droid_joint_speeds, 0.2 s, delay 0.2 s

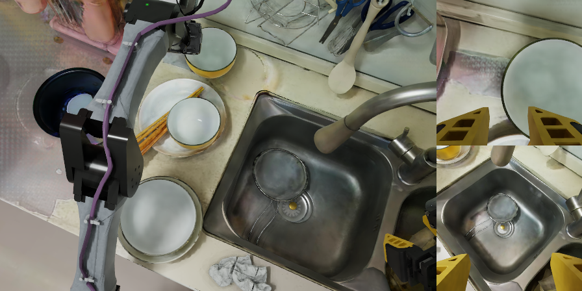R joints -59 56 60 -90 -46 -84, 166 -276 225, 64 32 -70, 45 -89 0, 63. L joints -11 140 134 -55 -1 -5, 577 121 112, 47 -8 -88, -10 -99 4, 29. Camera 69 22 809, 35 1 -94, 6 -100 1

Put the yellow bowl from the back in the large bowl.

[0.00, 0.00, 0.00, 0.00, 0.00, 0.00, 0.31, 0.04, 0.34, 0.37, 0.04, 0.04, 0.03, 0.68]
